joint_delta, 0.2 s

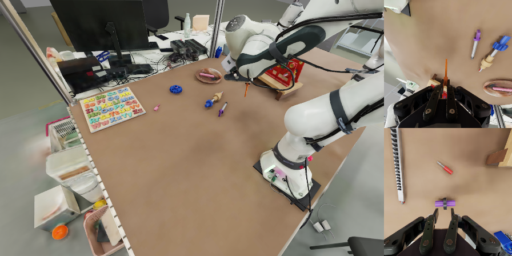R joints 1 29 15 -106 -20 149 -147, 679 -338 101, 23 0 -97, 4 100 1, 38. L joints -28 -24 25 -155 -32 128 -98, 363 384 219, -4 -57 -82, 90 34 -28, 12. Camera 4 1086 669, 47 -45 -76, -62 -78 7

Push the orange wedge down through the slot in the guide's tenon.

R500500500500500500500499 L456476484484437546539488
